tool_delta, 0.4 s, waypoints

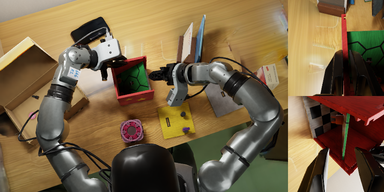R 35 820 219, -68 73 12, -74 -66 -15, 31. L -61 807 265, 75 64 17, 21 1 -98, 7. Camera 942, 0 98 19, 100 0 0

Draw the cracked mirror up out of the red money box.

R506503504496503501499 L495501503499499499493
